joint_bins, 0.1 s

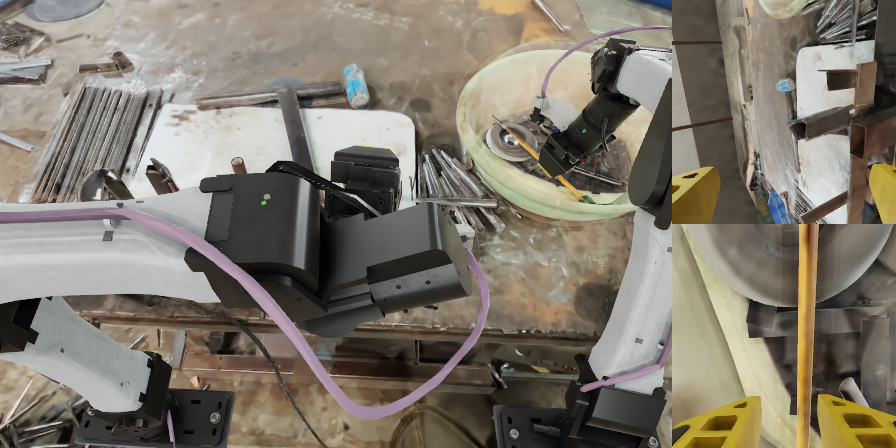R joints -10 128 103 -58 -10 -47, 459 -339 58, 16 15 -98, 61 -79 -2, 29. L joints -86 83 85 -65 -58 26, 160 -3 314, 86 -18 -48, -48 3 -88, 79. Camera -146 2 712, 57 6 -82, 6 -100 -3

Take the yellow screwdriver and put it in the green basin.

126 116 125 125 127 137 108 128 128 128 128 128 128 216
